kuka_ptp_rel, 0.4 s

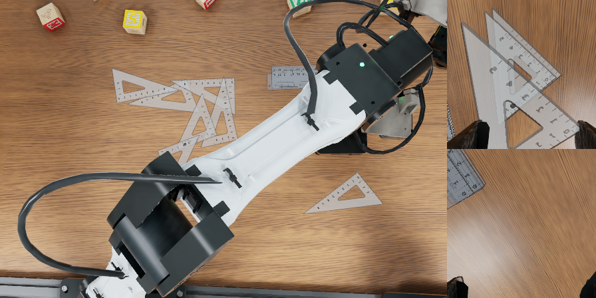R joints 2 119 96 -66 -1 -60, 401 -237 90, 1 1 -100, 88 -48 1, 72. L joints -50 126 103 -67 -1 39, 278 -73 73, 1 1 -100, -100 -3 -1, 54. Camera 139 2 851, 13 11 -99, 3 -99 -11

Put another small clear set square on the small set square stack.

R: GRIP(73.6)
L: PTP_REL {A1 -0.06, A2 1.46, A3 -6.12, A4 7.56, A5 0.00, A6 -0.06}
L: GRIP(49.8)
